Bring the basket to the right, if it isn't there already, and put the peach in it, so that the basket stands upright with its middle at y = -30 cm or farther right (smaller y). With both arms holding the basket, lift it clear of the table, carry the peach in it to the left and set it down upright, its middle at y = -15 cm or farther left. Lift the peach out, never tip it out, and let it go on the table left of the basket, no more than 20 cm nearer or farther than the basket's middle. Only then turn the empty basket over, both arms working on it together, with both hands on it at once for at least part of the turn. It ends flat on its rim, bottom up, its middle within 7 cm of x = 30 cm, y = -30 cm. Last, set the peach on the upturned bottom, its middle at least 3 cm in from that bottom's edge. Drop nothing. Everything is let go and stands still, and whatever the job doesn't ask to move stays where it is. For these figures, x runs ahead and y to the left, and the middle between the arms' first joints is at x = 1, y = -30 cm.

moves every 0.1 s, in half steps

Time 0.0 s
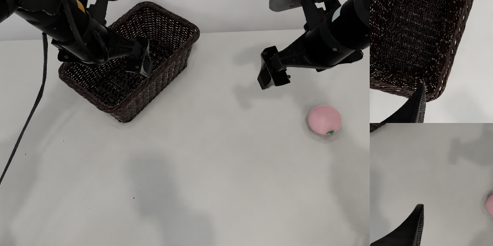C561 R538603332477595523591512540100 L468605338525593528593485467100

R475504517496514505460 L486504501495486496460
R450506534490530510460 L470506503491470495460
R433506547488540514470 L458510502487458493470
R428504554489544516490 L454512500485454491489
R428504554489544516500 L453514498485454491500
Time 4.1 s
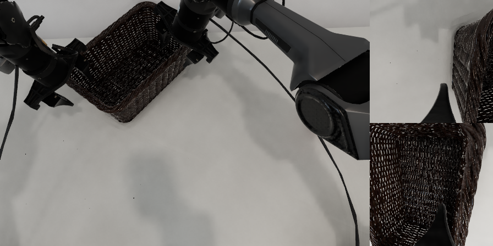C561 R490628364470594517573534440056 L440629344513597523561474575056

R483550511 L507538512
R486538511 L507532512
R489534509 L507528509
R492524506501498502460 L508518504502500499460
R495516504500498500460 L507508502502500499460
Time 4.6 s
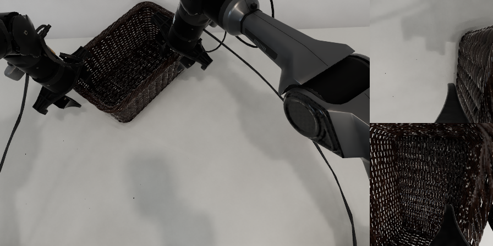C561 R488633365470594517573535441041 L440635346513596523560474575041

R498512501500498500467 L507502499500500500467
R500512497497498500486 L507500499500500500486
R500512497497498500494 L508500497497500500495
R500512497497500500494 L508500497499500498495
R499510498497500500494 L508500497499500498495
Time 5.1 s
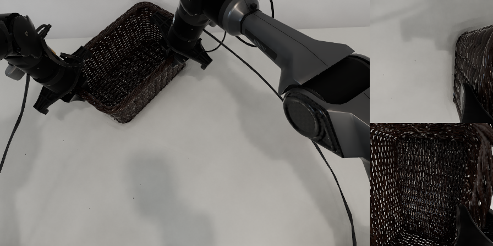C561 R487633366469593518573535442015 L440636346513596524561473575013

R500502497 L506492498
R500492497 L505482496
R500476497 L505468496
R500462497 L504452499
R500464497 L504454502
R500472500 L505462506
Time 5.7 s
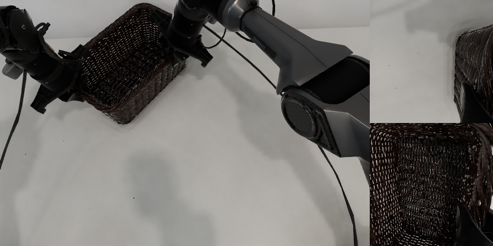C561 R488631364470594515574533442015 L441633344513597520560476576013

R499478506 L503472510507502499490
R499480506 L503474513507502499490
R498480507 L503474513507502499490
R498480507 L503474513507502499490
R499482506 L501476512507500499490
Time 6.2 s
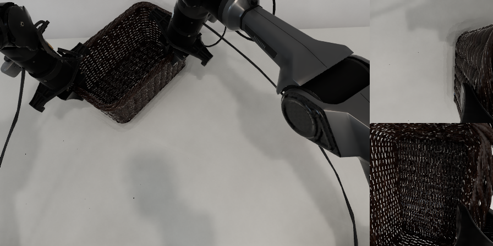C561 R488630365470594515574533442015 L441632345513597520560476576013

R499486506 L503482510507500499490
R500490503 L503488508
R500496503 L503492508
L505496506
L504498505
L504498505
L504498505
L502498503
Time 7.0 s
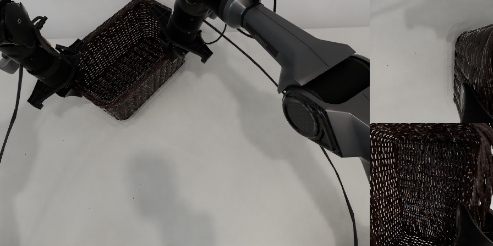C561 R488629365469594517574534442015 L441630345512597522561475575013

hold
hold
hold
R509502485500504500490 L508500491500502500490
R518502474500506500490 L516500482500506500490
R528506455500508500490 L525502470500508500490
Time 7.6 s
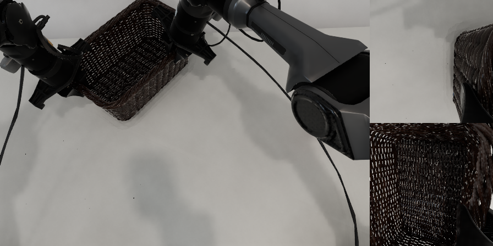C561 R489628364470594518573534441015 L442629345513596523562474574013

R533508444498510501490 L529506459497510500490
R538510435498512501490 L534508453497510500490
R540510428500512500490 L538508448497512500490
R532510437500510500490 L530508454497510500490
R532508437500510500490 L532508453497510500490
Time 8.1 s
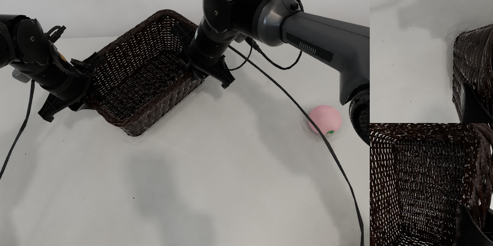C561 R498628351472594520567534434015 L449629337515596522568474568013

R537508433500510500490 L535508450497510500490
R537508433500510500490 L537508451497510500490
R537508431500510500490 L539510449497510500490
R537508428500510500490 L539508446497512500490
R536508432501510502490 L537508451497510500490
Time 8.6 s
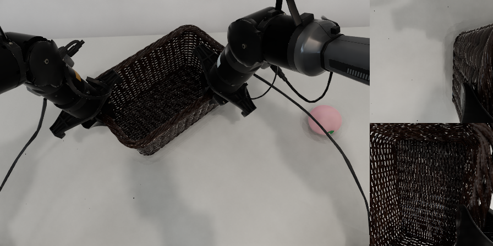C561 R508629336474594522559533427014 L459628327518596521575473560012

R536508429501510502490 L539508449498512501490
R541502432503508500500 L533516444495510504500
R541498435504506499500 L523522442491508505500
R541498435504506499500 L521524443492510506500
R539500439504504499504 L519524447492508506504
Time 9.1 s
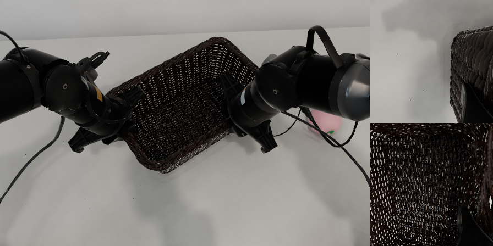C561 R517630321476594523550532420012 L470627317522595521580470552012

R535500445504504499500 L517524451492508506500
R524500459 L506524462492504506500
R516508472506498501500 L499534470493502508500
R511516479506496501500 L493542475493500508500
R508520484506496501500 L491544479493500508500
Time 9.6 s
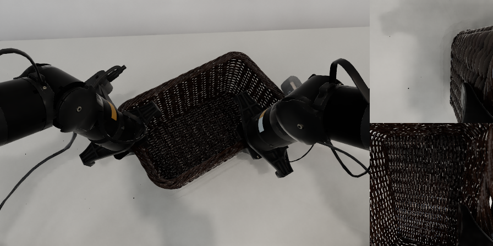C561 R522632312477594524546532417012 L475629312523595520583470547012

R506518488504496499500 L489544483493500508500
R507514492504494499500 L489540486494500505500
R507512492504494499500 L489540486492498506500
R507514492504494499500 L489538486492500506500
R505514491504496499500 L489538486492500506500
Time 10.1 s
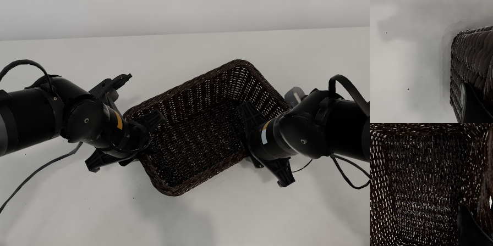C561 R523635310478594525544532416012 L476632310523595519584470546012

R505512491504494499500 L488538484493498508500
R504506495504494499500 L486534485492498506500
R502504499504492499500 L484530489492496506500
R500500500504492499500 L483526491492498506500
R500500500504492499500 L483526491492496506500
R500500500504492499500 L483526491493496508500
